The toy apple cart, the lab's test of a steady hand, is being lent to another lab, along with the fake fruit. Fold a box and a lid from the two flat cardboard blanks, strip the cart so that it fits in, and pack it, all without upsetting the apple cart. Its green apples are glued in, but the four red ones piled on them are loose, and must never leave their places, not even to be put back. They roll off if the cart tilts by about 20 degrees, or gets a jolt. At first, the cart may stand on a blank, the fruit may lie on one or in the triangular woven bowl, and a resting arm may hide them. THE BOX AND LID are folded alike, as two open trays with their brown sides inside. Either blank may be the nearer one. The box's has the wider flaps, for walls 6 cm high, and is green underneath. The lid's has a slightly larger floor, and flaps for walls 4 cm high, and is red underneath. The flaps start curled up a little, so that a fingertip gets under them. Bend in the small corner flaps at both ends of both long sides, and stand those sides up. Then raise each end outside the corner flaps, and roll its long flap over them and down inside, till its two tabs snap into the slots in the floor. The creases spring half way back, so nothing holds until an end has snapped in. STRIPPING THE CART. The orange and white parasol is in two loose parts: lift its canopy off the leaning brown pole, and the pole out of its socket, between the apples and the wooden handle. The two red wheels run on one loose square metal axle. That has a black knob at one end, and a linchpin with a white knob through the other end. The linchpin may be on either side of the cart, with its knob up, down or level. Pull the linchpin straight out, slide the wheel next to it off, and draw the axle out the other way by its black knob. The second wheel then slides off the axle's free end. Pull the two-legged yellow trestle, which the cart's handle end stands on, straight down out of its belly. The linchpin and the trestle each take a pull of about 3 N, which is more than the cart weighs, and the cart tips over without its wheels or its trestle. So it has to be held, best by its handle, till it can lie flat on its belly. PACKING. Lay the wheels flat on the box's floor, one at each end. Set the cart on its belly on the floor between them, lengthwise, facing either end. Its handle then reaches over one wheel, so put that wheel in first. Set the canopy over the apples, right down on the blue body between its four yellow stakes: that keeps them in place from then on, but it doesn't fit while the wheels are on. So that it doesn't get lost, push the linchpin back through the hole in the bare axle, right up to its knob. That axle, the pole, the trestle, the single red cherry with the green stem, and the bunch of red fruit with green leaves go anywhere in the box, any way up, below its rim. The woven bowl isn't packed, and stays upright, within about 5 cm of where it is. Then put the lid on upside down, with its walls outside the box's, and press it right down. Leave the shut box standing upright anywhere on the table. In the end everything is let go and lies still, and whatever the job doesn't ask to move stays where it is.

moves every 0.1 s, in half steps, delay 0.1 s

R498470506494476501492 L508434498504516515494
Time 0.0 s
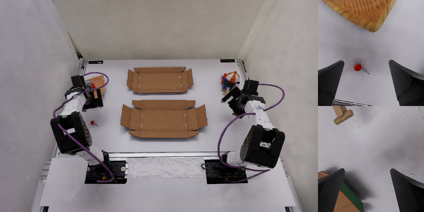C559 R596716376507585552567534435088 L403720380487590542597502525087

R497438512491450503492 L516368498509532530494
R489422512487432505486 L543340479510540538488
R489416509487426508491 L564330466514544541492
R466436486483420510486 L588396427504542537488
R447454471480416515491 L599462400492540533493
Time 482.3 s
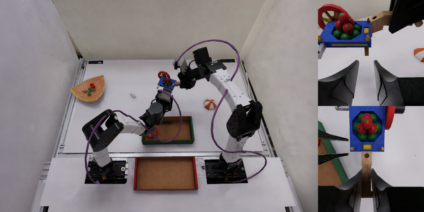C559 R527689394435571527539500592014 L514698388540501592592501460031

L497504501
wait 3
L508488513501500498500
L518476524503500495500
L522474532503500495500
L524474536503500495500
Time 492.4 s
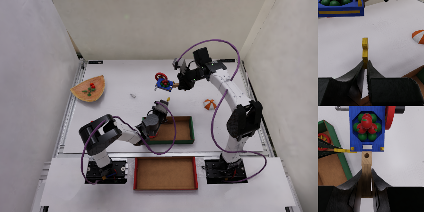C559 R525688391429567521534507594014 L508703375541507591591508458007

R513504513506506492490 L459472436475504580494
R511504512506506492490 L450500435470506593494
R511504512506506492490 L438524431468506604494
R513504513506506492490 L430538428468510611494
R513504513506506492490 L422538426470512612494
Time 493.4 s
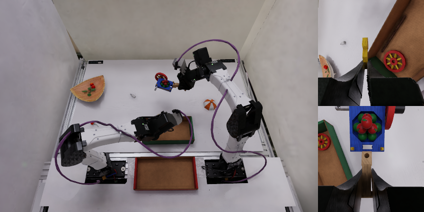C559 R525688391429567521534507594014 L495704351518567572534564432007

R511504512506506492490 L436562469493520582494
R512502503506500495490 L459566486499512555494
R513498495508494496490 L475572495504508534494
R517498485508486496490 L483566500506504519494
R520496475509478497490 L498554503509502508494
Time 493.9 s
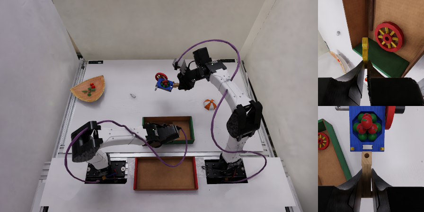C559 R525688391429568521532505595014 L487720346500576565504565424007

R521502461508470496490 L505532506512502501494
R526508455508464496490 L507520507511500498494
R530526453503460495490 L504506505510500500494
R531540454499458494490 L503496507510500500494
R533546452497458493490 L499492504511500502514
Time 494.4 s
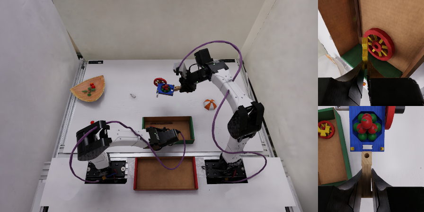C559 R526688385427568511514499599014 L488726346501575566504566425007

R531548451496456492490 L495492504509500504512
R529548450496456492490 L496448499510498500510
R528548449495456494490 L499404494511496495500
R526544455493460496490 L497376491509496494500
R525540456493464496490 L498356489511496491500
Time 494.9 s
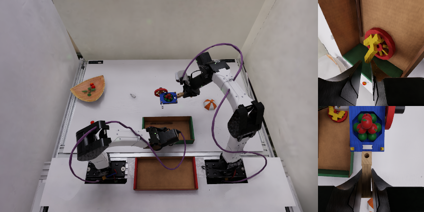C559 R530691377429570494486494599014 L490721346503575566505566425019

R523538462491470496490 L487380491509496497500
R522536467489476495490 L473414494508496506500
R519534476488486497490 L470442499497488498500
R516530484486492495490 L474448502490480483500
R513526487486498495490 L488440511478460447505
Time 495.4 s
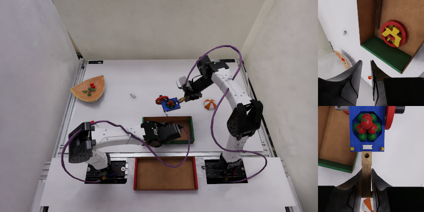C559 R532693374431571485471492596014 L490708345504575566508566425019

R512526489486500495490 L496434519470444417505
R513524487485502494490 L494450520461434404505
R513526487486502493490 L493468514458430401500
R513526487486502493490 L504478512458434399500
R513526487486502493490 L514482515459434397500
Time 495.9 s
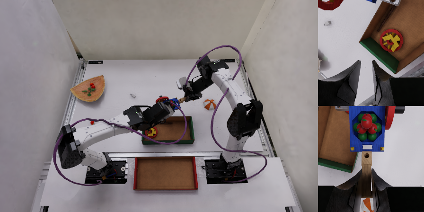C559 R532693374431571485471492595014 L486700351519581556564533430024

R513526487486502493490 L519484515462442396500
R513524487486502493490 L525480520465448394500
R513524487486502493490 L529476522468456394506
R511522491487502494490 L532470527473462394506
R512520493492502494490 L536464529474472395506
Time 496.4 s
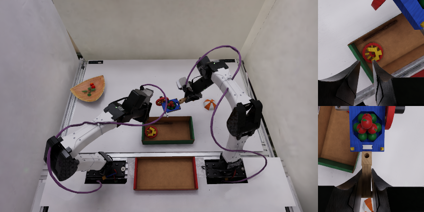C559 R532694373432571483471495596014 L483702357543575551589476460029

R511518495492502494490 L537460530479478396500
R511518495493502496490 L538462533478486401500
R511518495492502494490 L538464533479492403500
R511518495492502494490 L538458533482500406500
R511518495492502494490 L535458534483506408500
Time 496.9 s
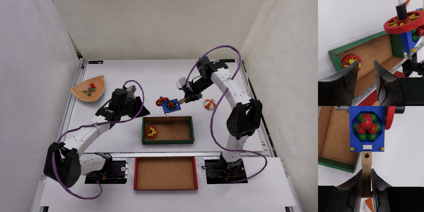C559 R532694373432571483471495596014 L484704364568554550568429484031

R511518495493502496490 L530456530485512415505
R511518495493502496490 L527448528490518423505
R511518495493502496490 L527436531495526429500
R511518495492502494490 L525430534500532432500
R510518492492502494490 L523436530498538438500
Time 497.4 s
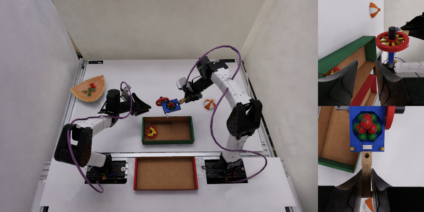C559 R532694373432571483471495596014 L487704372587527542532405496035

R511516495493502496490 L521440529496540442500
R509516497493502496490 L529438522498544450500
R509516497493502496490 L535438516499546456500
R509514497493502496490 L537444513501532470500
R509514497493502496490 L539454514504518481500
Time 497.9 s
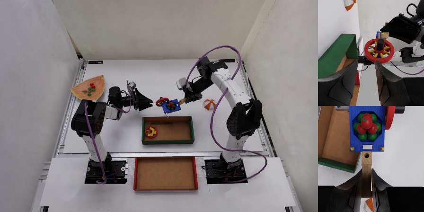C559 R532694372432571482471496596014 L491702380597504524503400503035

R509514497493502496490 L534460506505508489500
R509514497493502496490 L535468505506506495500
R508514498495502497490 L524478507503504495500
R508514498496502495490 L516484508
R507510497 L512488508
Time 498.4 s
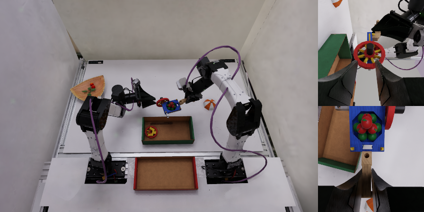C559 R533695372432571482471497596014 L495699380598500520499400501035

R504506498 L510488507
R503506499 L504494498503502499500
R503506499 L500502490502504501500
R503506499 L498502492
R503504499 L503502492
R503504499 L503500492
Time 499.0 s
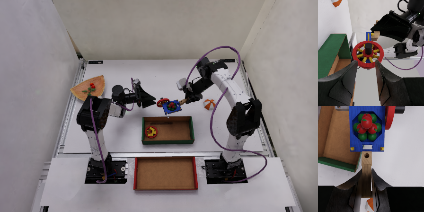C559 R533695372433572482471498596014 L495699380598500519499400502035

R503506499 L504500493
R503504499 L504500493
R503504499 L504500493
R503504499 L504500493
R503504499 L504500493
R503504499 L504500493
R501504498 L503500495
R501504498 L501500496
R501504498
